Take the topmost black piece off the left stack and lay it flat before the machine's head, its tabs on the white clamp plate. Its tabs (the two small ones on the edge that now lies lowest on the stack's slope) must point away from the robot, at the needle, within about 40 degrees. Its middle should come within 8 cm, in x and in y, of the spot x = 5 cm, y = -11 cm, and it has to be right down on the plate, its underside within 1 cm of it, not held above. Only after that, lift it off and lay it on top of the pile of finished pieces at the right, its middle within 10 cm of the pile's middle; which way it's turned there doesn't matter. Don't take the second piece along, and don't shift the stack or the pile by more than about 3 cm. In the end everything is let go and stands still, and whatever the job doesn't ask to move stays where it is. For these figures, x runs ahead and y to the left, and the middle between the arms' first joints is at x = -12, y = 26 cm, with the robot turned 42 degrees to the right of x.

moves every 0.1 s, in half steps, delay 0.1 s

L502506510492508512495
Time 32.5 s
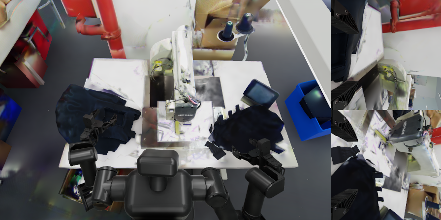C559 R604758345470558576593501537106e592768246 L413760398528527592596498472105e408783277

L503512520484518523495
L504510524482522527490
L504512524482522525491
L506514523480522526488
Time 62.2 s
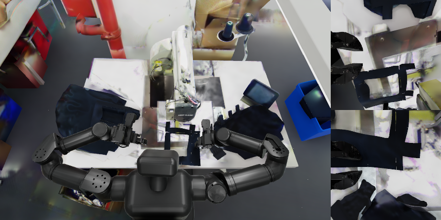C559 R558812357495599514600505496026e621709304 L468780352537591517591467475030e369719309

R500504500
R500504500
R500506500
R500506500
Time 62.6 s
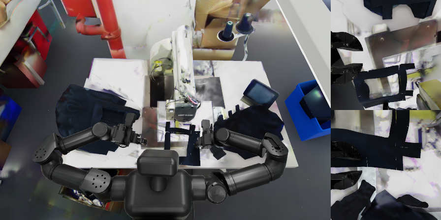C559 R558812357495599514600506496026e621708305 L468780352537591517591467475030e369719309

R500506500
R500506500e497496505 Le500500502
R500506500
R500504500
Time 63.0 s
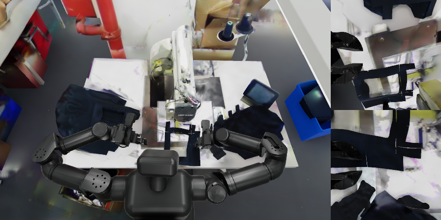C559 R558813358495599514600506496026e620708305 L468780352537591517591467475030e369719309

R500506500
R500506500
R502504500e497494505 Le500500502
R502506500
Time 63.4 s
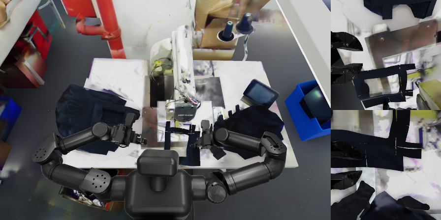C559 R558814358495599514600506496026e620707306 L468780352537591517591467475030e369719309

R502506500
R502506500
R502504500
R502504500
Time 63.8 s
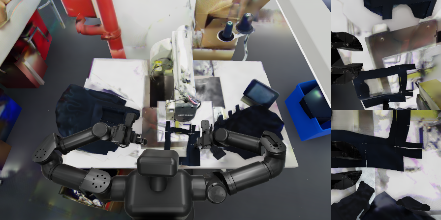C559 R558814358495599514600506496025e620707307 L468780352537591517591467475030e369719309

R502504500
R502504500
R502504500
R502504500
R502504500
R502504500
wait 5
R502504500500500500474
R502504500500500500474
R508504499500500498483
R508506497500502498492
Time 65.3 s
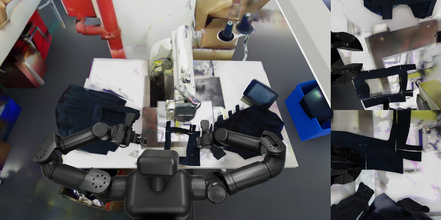C559 R557814358494599515600507496009e620707307 L468780352537591517591467475030e369719309

R508506497500502498491
R508504497498500498491
R506504497
R506504497
